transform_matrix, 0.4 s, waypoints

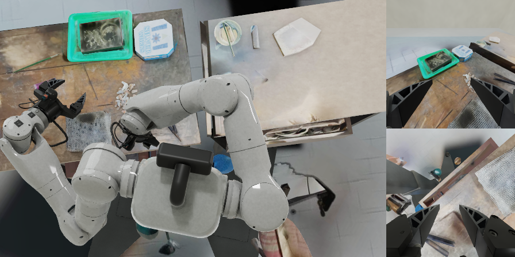R 152 184 69, -19 9 -98, 38 93 1, 44. L 254 414 182, 75 -31 -58, -36 -93 2, 90. Camera -33 -38 1691, 15 3 -99, 19 -98 0
right matrix: -0.906 0.377 -0.193 0.152 0.366 0.926 0.090 0.184 0.212 0.011 -0.977 0.069; gripper: 0.044
left matrix: 0.550 -0.362 0.753 0.254 -0.194 -0.932 -0.306 0.414 0.812 0.022 -0.583 0.182; gripper: 0.090

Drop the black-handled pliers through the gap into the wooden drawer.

right matrix: -0.954 -0.249 -0.169 0.214 -0.246 0.969 -0.039 0.151 0.173 0.005 -0.985 0.073; gripper: 0.065
